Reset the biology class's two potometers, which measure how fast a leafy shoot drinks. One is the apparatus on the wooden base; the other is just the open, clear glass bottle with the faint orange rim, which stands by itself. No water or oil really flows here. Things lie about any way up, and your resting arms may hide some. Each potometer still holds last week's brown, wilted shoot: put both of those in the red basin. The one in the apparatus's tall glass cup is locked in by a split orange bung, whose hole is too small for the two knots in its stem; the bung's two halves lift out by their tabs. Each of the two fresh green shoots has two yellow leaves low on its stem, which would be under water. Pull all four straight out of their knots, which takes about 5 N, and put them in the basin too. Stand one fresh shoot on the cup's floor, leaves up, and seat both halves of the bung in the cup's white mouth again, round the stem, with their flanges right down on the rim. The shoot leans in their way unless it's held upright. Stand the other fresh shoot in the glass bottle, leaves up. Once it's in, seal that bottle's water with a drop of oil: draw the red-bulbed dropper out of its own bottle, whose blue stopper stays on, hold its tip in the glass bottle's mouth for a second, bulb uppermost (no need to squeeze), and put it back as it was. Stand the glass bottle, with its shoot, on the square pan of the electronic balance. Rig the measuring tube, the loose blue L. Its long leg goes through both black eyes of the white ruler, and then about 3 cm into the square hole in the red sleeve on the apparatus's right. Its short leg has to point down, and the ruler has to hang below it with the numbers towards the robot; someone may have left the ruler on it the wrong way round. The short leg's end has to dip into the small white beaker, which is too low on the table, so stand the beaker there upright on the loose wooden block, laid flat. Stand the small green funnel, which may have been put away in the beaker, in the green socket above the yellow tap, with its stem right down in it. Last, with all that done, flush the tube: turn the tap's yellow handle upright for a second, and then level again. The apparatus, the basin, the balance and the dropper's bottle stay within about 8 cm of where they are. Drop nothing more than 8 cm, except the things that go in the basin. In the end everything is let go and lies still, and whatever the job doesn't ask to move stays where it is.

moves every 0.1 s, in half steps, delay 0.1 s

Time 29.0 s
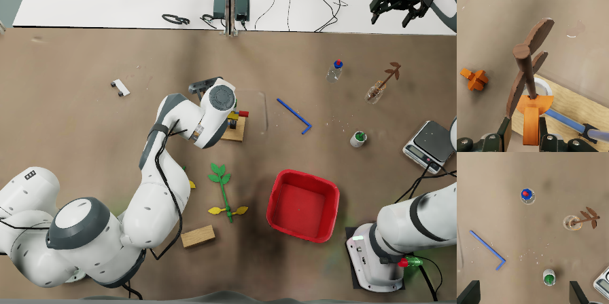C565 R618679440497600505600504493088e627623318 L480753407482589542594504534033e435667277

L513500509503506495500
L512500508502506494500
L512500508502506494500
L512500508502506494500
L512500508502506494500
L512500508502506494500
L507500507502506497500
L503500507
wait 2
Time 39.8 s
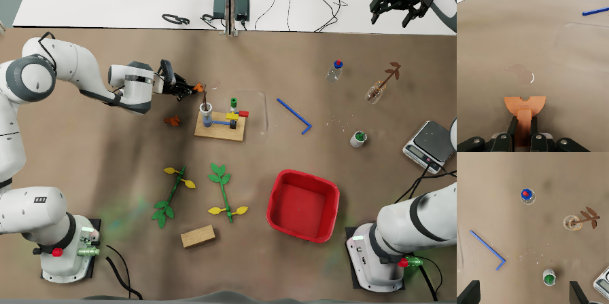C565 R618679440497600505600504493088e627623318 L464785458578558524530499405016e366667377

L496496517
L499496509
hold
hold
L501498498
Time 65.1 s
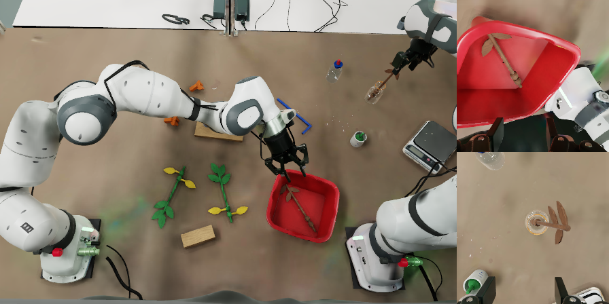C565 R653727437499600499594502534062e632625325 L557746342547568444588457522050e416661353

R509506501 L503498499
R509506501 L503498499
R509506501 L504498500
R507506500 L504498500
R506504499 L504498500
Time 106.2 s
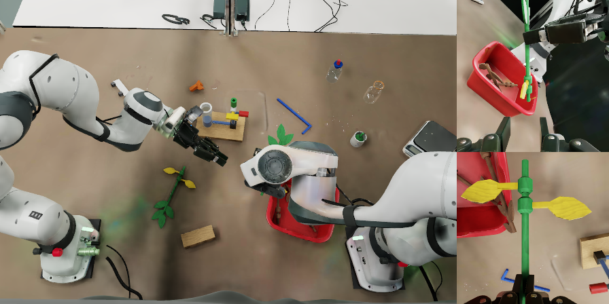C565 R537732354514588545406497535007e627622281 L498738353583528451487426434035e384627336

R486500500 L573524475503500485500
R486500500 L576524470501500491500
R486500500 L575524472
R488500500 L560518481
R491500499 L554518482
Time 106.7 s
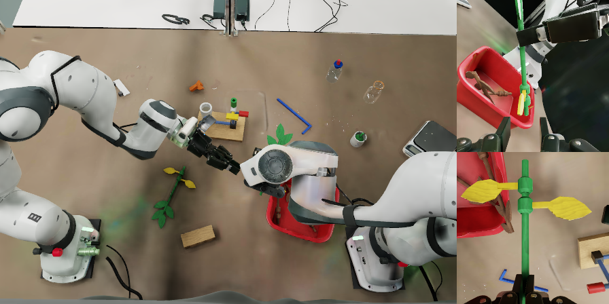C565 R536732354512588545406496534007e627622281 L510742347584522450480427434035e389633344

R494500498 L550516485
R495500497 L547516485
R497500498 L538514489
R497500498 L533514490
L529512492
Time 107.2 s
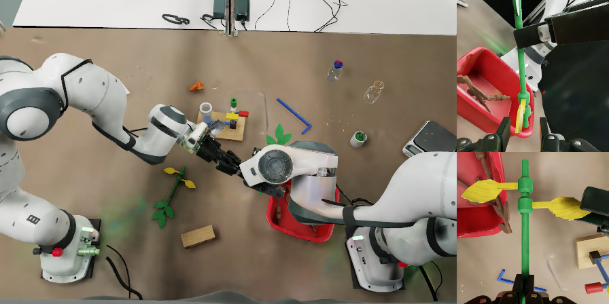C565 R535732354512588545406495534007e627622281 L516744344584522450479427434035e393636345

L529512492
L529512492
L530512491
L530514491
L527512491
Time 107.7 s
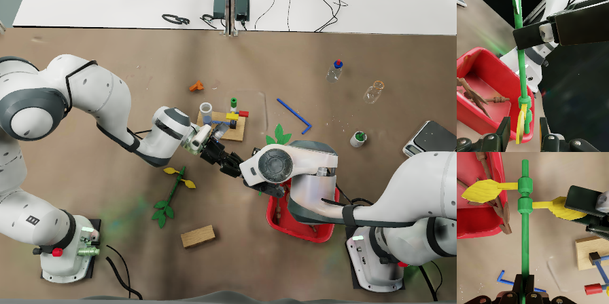C565 R535732354512589544406496533007e627622281 L520744342584522450479427434035e394637346

L522512495
L516510498
L512510500
L512508500
L512508500
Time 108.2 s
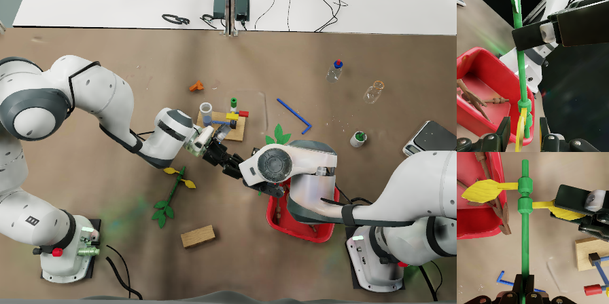C565 R534732354512589544406496533007e627621282 L522745341584522450479427434035e396638347

L512508500
L512508500
L510508499
L508508498
L506506499
L503506502
L502504504
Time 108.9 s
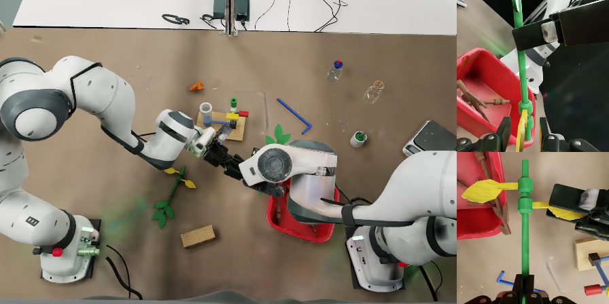C565 R534732354512589544406496533007e627621282 L523745341584522450480428434035e396638347

L502504504
L501504503
L501504503
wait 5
L504498498494502498464
L507496497489502498464
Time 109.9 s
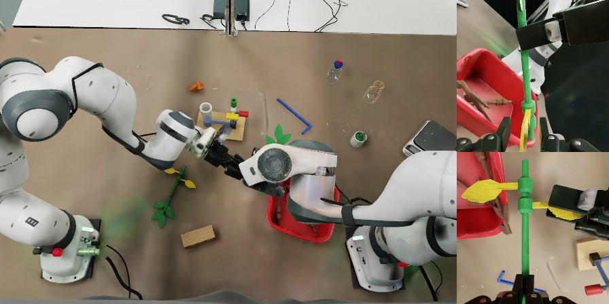C565 R535732354512589544406496533007e627621282 L523746341584522451480428434034e397639347

L505496496489502498467
L503494495489502498477
L500492496491502499486
L497496501493502500494
R496500500 L481492507493500503494
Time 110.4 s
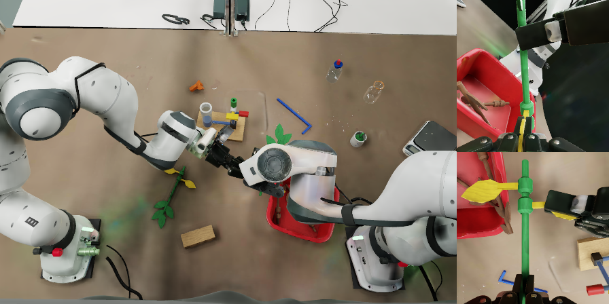C565 R535732354513589544406497534007e627621282 L524746341584520450479427435005e397640347

R496500500 L466488516496500507494
R496500500 L449484524496498509494
R496500500 L433480531497498512494
L422478533497498515494
R502506497 L418480535497496515494
R510510495 L420482536497496515494
R517516492 L426488533497496512494
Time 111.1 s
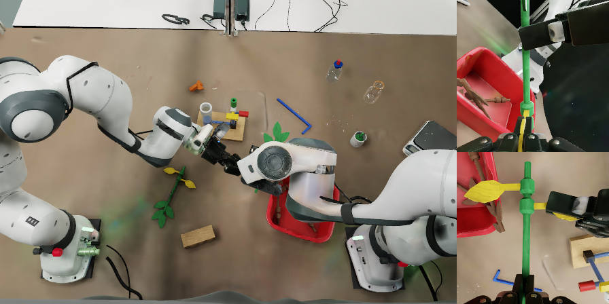C565 R532730355509589545406493533007e626621282 L520744342584523451482426435005e395637345

R524520492500502493493 L428492535498496511494
R528522490499502490493 L428496535498496511494
R533524490499502490493 L427498536498496511494
R535526489499500490493 L425498540498496511494
R537526490499500487493 L424498541498496511494
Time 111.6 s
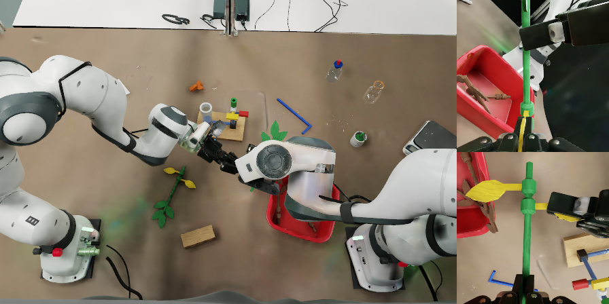C565 R530728355507589545406491533007e626621282 L518743343583525451483426435005e393634342

R540526490499500487493 L421500542499496509494
R543528489500502486493 L426502541499494509494
R545528489500502486493 L430504538499494509494
R548530488500502486493 L433504538499494509494
R550530489500502486493 L435504539499494509494
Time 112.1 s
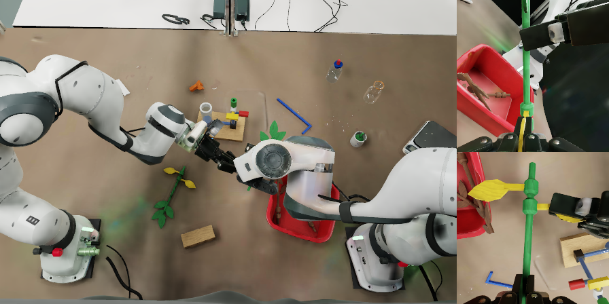C565 R528728356506589545406490533008e626621283 L515742343583525450483426435005e392633341

R551530490500500486493 L435504539499494509494
R551530490498500484493 L437504538497494508494
R551530490498500484493 L437504538497494508494
R551530490498500484493 L437504538497494508494
R551530490498500484493 L437504538499494509494
R551530490498500484493 L437504538499494509494
R551530490498500484493 L437504538499494509494
R551530490498500484493 L437504538499494509494
R551530490498500484492 L438504537499494509494
R551530490498500484493 L438504537499494509494
R551530490498500484492 L438504537499494509494
R551530490498500484492 L438504537499494509494
R551530490498500484492 L500500500500500500494
R551530490498500484492
R551530490498500484492
R549528491500500486492 L496498502
R529516495500500493493 L496494502
R504498500 L496494502
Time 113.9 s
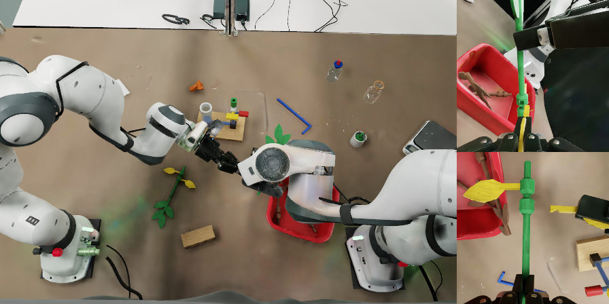C565 R535733354513589543406497534007e626621282 L516743344583526451484426435005e392633342

R490484505 L494494501
R485482505504498505493 L497494498
R484482506504498505493 L496494495
R484480506504498505493 L497494493
R484480506503498507493 L497494493
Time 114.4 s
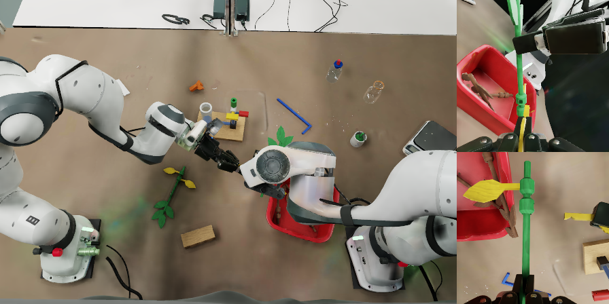C565 R537734354515589543406499534007e626621282 L515742345584526451484426434005e392633342

R484480506503498507493 L497494493
R484482506503500507493 L497494493
R484482506503500507493 L497496493
R484482506503500507493 L496496495
R484482506503500507493 L496498495
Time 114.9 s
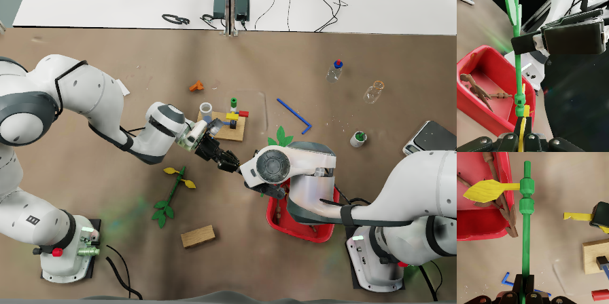C565 R537734354515589543406499534007e626621282 L516742344584525451484426435005e392633342

R484482506503500507493 L495498497
R485484505503500507493 L495498497
R485486505 L495498497
R486492503 L496498495
R487496501 L496498495
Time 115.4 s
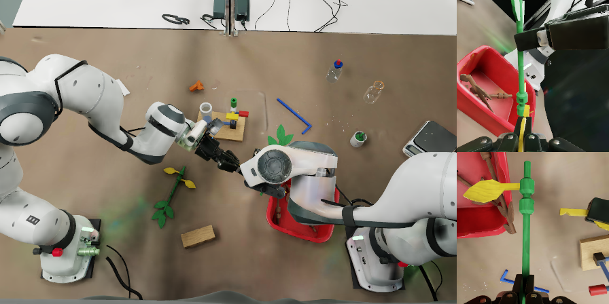C565 R536732354514589544406497534007e627622281 L516742344584525451484426435005e392633342

R487498501 L496500495
R489500502 L495500497
R489500502 L495500497
R489500502 L495500497
R490500501 L495500497
R514492511 L496500495
R537484524 L495500497
R559480531 L495500497
R568480527 L495502497
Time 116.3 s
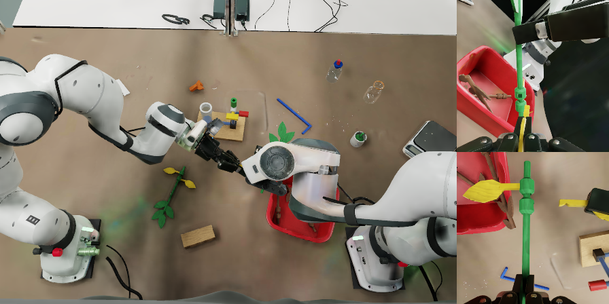C565 R538730356513589545406497534007e629622280 L516742344584525451484426435005e392633342

R566482519 L495502497
R556486512 L495502497
R538492503 L495502497
R532496502 L495502497
R526498500 L495500497
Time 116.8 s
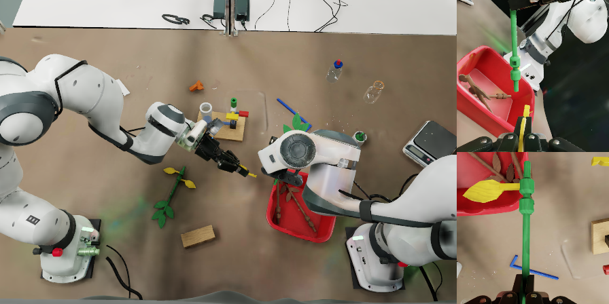C565 R548727361513588545406496535007e635623275 L516742344584525451484426435005e392633342

R525500502 L497500498
R522500502
R522500502
R521500501
R521500501
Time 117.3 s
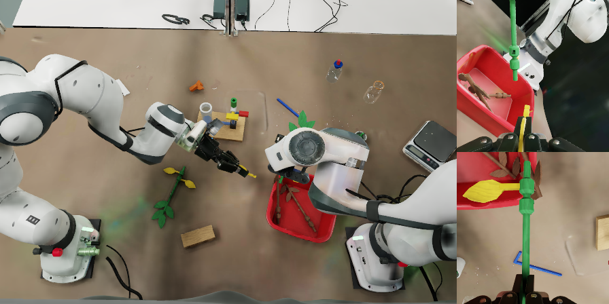C565 R552725362513588545406496535007e639625272 L515742344584525451484426435005e392633342

R517502499
R512504496
R506506494
R503506495
R502506494
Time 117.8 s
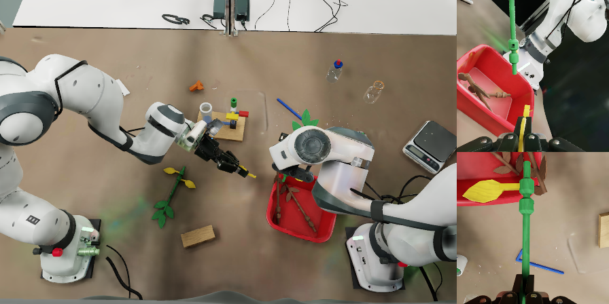C565 R554724363513588545406496534007e641625271 L515742344583525451483426435005e392633342

R500506496
R500508496
R502508497
R502508497
R502506497
R500506496
R500506496
R500506496
R500506496
R500506496 L500470500
R502506497 L500442500
R501504498 L500402500
L497376498
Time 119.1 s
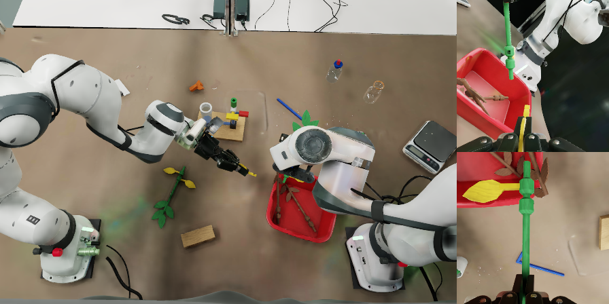C565 R555725363513589545406496534007e641626271 L515739344583524450482426435005e391632341

L494360494
L491356492
L491358492500498507495
L490360494498498506494
L490376494
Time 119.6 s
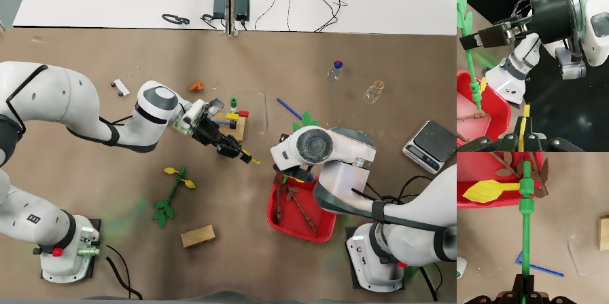C565 R555725362512589544406496534007e641626271 L516714344584523450481427435005e384623324

L491392496
L492434497
L496468500
L497490501
hold
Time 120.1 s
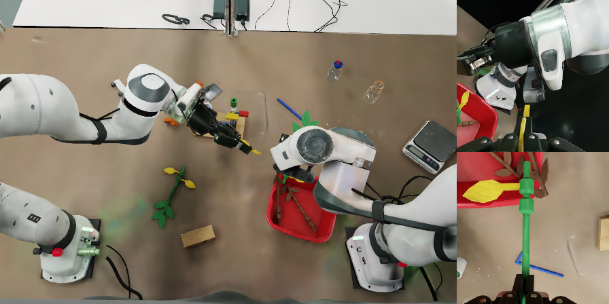C565 R555725362512589544406496534007e641626271 L515695343583525451483427434005e379619310

L502500504
L504498505
L504496505
L504496505
L504496505
L504496505
L504494505
L505496503
L505496503
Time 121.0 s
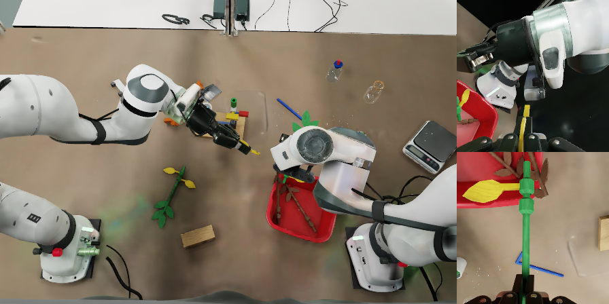C565 R555725362512589544406496534007e641626271 L514696343583525451483426434005e379619310

L505496503
L502500504502500504495e500500500
L496508507509496513494e494498484
L483512515519492522495e481494464
L473508528530484531495e463492443
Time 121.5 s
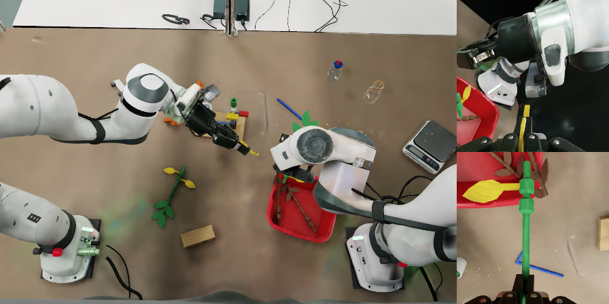C565 R555725362512589544406496534007e641626271 L513697344582528451485427434005e378619308

L464490534536476533494e441490429
L457466537539470528495e423492424
L455446537536470521494e414494430
L456442531530472512494e414498445
L464454522520478506495e433500464
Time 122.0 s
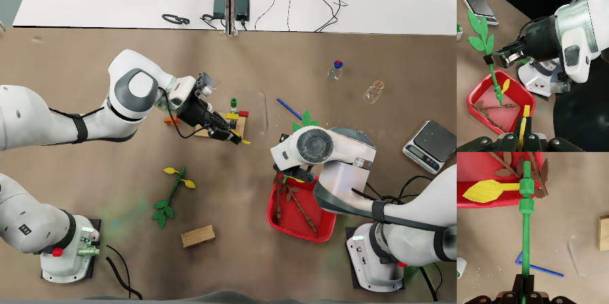C565 R555725362512589544406496534007e641626271 L508695351580550468505440420005e370618300

L478478512512486503494e457502482
L488498504506492502495
L498510503503494502495
L502512504503496502495
L503510502
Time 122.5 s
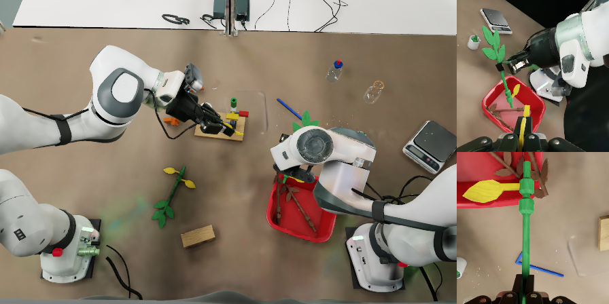C565 R555725362512589544406496534007e641626271 L503688353581554478513446417005e362618295

L505508503
L505508503
L505508503
L505508503
L506508502
L504508500
L504506500
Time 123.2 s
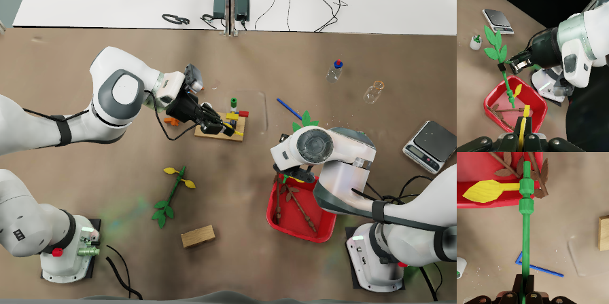C565 R555725362512589544406496534007e641626271 L503688353581554479514447416005e362618295

L503504502
L502504504
L503504502
L503504502
L503504502
L503504502
L503504502
L503504502
L502504501
L502504501
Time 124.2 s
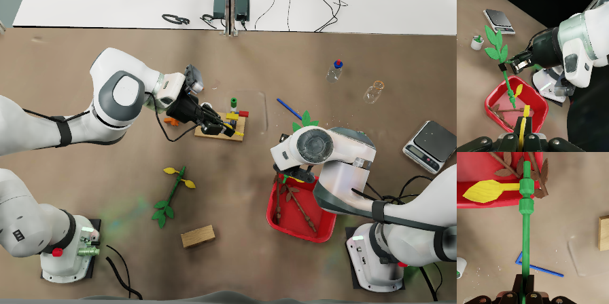C565 R555725362512589544406496534007e641626271 L503689353581554480514448416005e362618295

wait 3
L507518478501502498495
L509534453503506495495
L513548432503510492495
L515556422505512489495
L513552428505512489495
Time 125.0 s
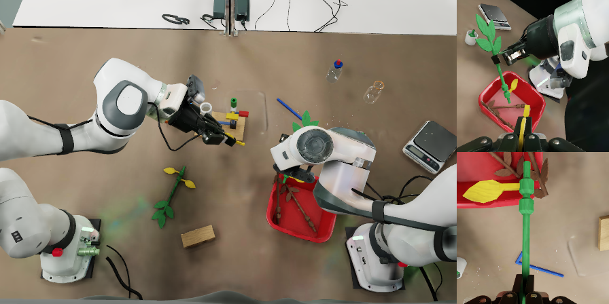C565 R555725362512589544406496534007e641626271 L504693348581554478513447416005e362618296

L515552432508510488494
L519552434509512487495
L521552435509512487495
L526556438507512485495
L532560440507512485494
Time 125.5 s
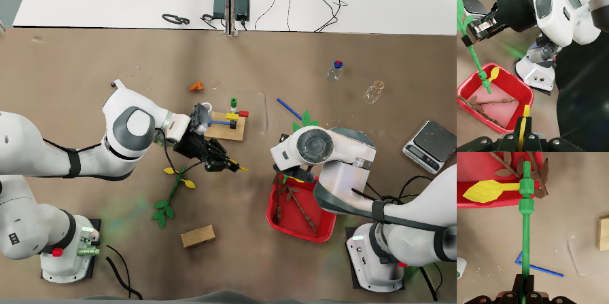C565 R555725362512589544406496534007e641626271 L507705333582550472503448414005e364618297

L533558445507510485495
L541562448509512487495
L547564452510512485495
L551560457508512484495
L563558465506512483495
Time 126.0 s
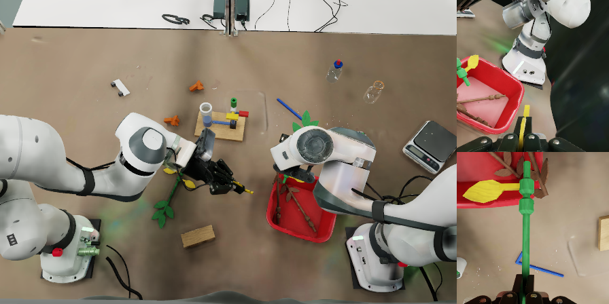C565 R555725362512589544406496534007e641626271 L511717321583546468493451413005e373618301

L573558468507512481494
L575554472506512480495
L583554478504512479495
L589556484504512479495
L590552489504510479495
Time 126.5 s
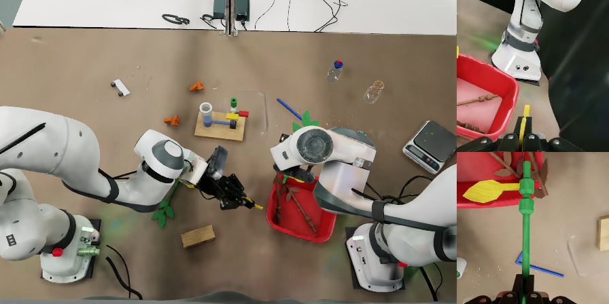C565 R555725362512589544406496534007e641626271 L519730314583542463483455412005e387621309

L593552496504510479495
L597552501502510478495
L597548505502510478495
L600550512502508478495
L602550518502508478495
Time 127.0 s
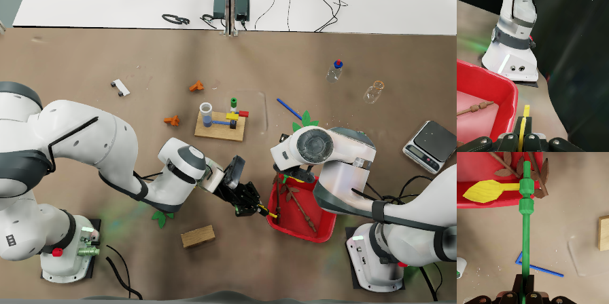C565 R555725362512589544406496534007e641626271 L531742312582537457473459413005e403629318

L592542519504506479495
L590540522503506481495
L586534522503506481495
L572522520502506482495
L565518521504506483495
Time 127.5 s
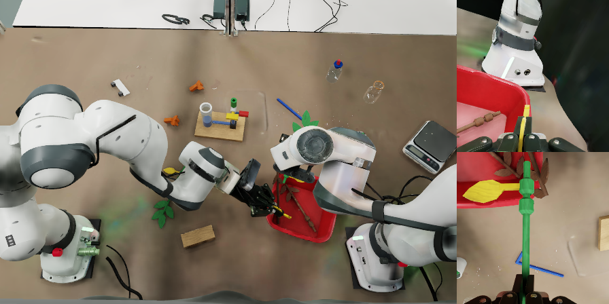C565 R555725362512589544406496534007e641626271 L543752314583533455468461413005e415639325

L559514519504506483495
L553508517503504485495
L545504515501504487495
L539500513501504487495
L537498512501504487495
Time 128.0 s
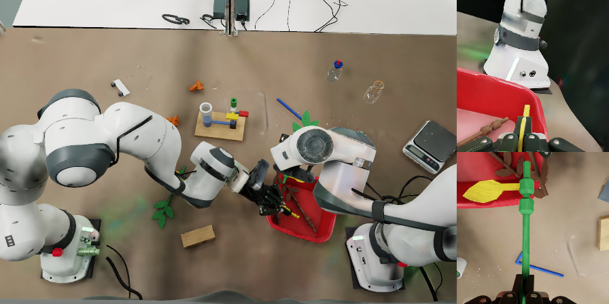C565 R555725362512589544406496534007e641626271 L551757316582531453464464414005e422647328

L535496513501502487495
L535496513501502487495
L533496512501502487495
L530496512501502487495
L526492512500502488495
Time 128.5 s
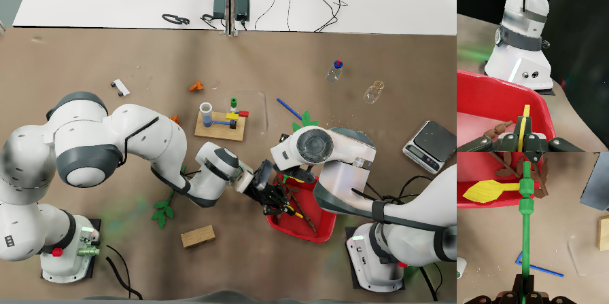C565 R555725362512589544406496534007e641626271 L554760317583530452463465414005e424651329

L521490511500502488495
L518486509500502488495
L516484508499502490495
L515482507499502490495
L513482509499502490495
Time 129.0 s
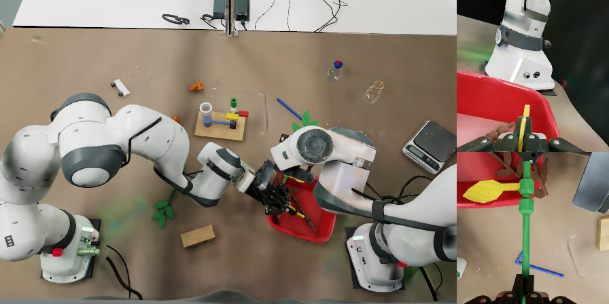C565 R555725362512589544406496534007e641626271 L556761317582529452462466414005e425653330

L513482509499500490495
L513484509499500490495
L513484509499500490495
L513484509499500490495
L513482509499500490495
L513482509499500490495
L511486509500500493495
L509488508500500493495
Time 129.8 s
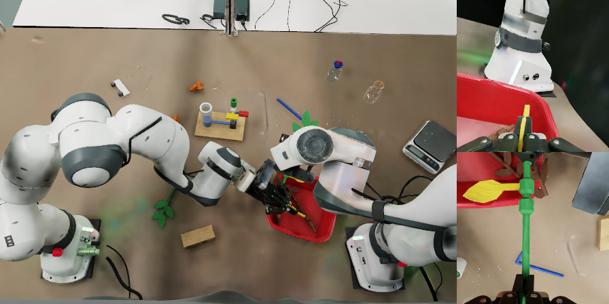C565 R555725362512589544406496534007e641626271 L556760317583528451461466414005e425653330

L508490505500500493495
L508490505500500493495
L508490505500500493495
L508490505500500493495
L508488505500500493495
L507490507
L505494508
L503496507
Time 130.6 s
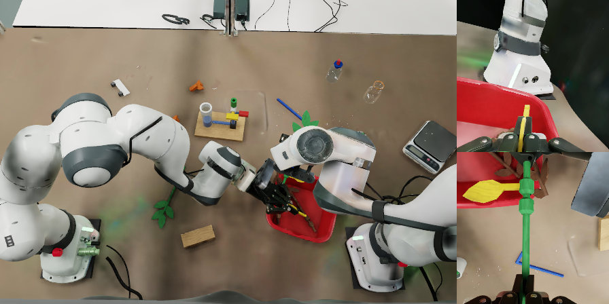C565 R555725362512589544406496534007e641626271 L557759317583527451460467415005e426653330

L504496505
L504496505
L502496504
L502496504
L502496504
L502496504
L502496504
L501496503
L501496503
hold
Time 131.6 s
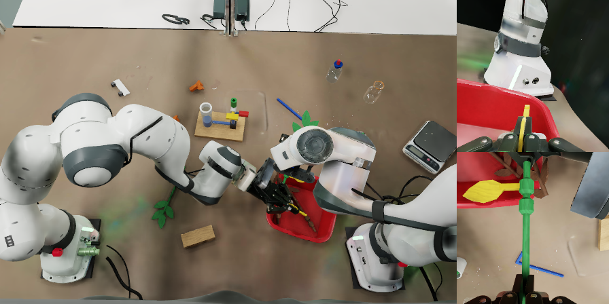C565 R555725362512589544406496534007e641626271 L557759318583526451459467415005e426653330

hold
hold
hold
hold
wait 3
R526492505500504507493 L498500499500500500531
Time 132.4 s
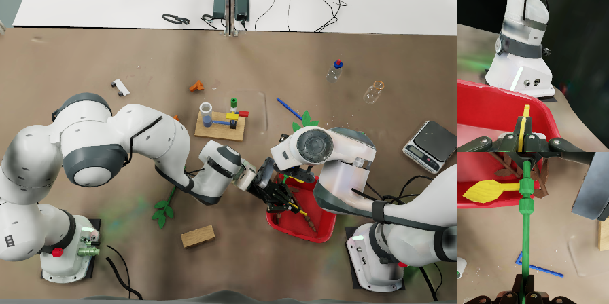C565 R555725362512589544406496534007e642626270 L557758318583525451460467414005e426653331

R554484509500510514493 L498500499500500500531
R580476513500516522493 L498500499500500500529
R595472511502518527493 L498502499500500500520
R588472507502516527493 L498502499500500500511
R586470510503518533493
